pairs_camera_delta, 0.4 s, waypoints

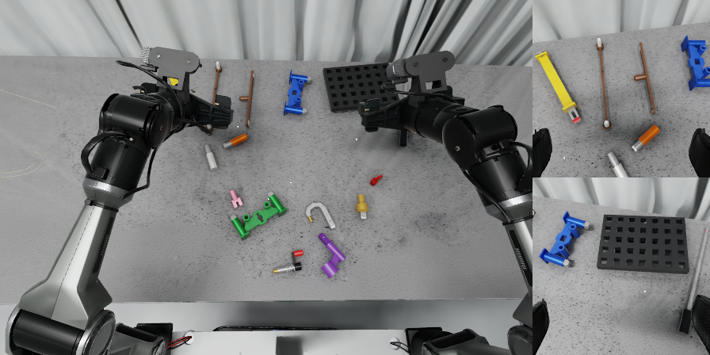R 229 -136 628, -16 -39 91, 98 -19 9, 100. L -129 -143 630, 15 -39 91, 98 18 -8, 100. Camera 740, 0 -37 -93

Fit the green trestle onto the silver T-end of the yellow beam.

R: position x=+8 y=-12 z=-6 rotation rx=+2.1 ry=+0.5 rz=+1.2 | L: position x=-10 y=-11 z=-12 rotation rx=+2.9 ry=-0.6 rz=-1.5
